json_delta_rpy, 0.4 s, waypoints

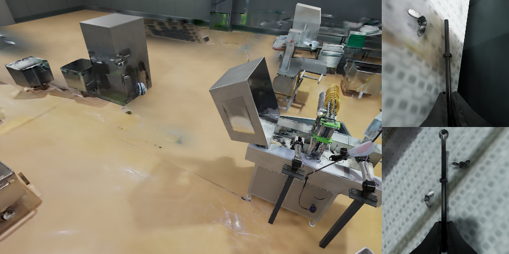R 521 -42 42, 24 64 -73, 64 -67 -38, 5. L 384 215 16, -32 -81 -49, -60 -22 77, 5. Camera -1798 515 1912, 68 38 -62, 49 -87 0

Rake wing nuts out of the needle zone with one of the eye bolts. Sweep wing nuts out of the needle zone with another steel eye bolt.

{"right": {"position": {"x": -12.2, "y": 3.4, "z": -34.9}, "rotation": {"roll": 0.3, "pitch": 2.9, "yaw": -0.6}, "grip": 0.00}, "left": {"position": {"x": 25.7, "y": 5.5, "z": -11.8}, "rotation": {"roll": 1.4, "pitch": -2.4, "yaw": 5.1}, "grip": 0.00}}
